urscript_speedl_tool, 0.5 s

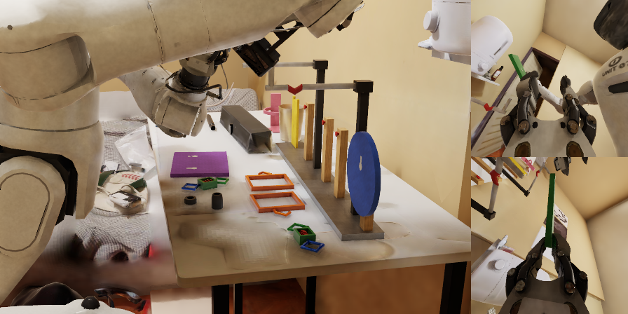R 91 25 928, -1 10 99, -69 -72 7, 11. L -45 72 1131, 31 -85 -42, -92 -37 8, 41. Camera 445, 0 29 96, 100 0 0

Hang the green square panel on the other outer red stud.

speedl(in_tool([-0.026, 0.100, 0.090, 0.07, 0.35, -0.34]), a=5) # right
rq_move(255) # right
speedl(in_tool([0.001, 0.000, 0.000, 0.00, 0.00, 0.00]), a=5) # left
rq_move(171) # left
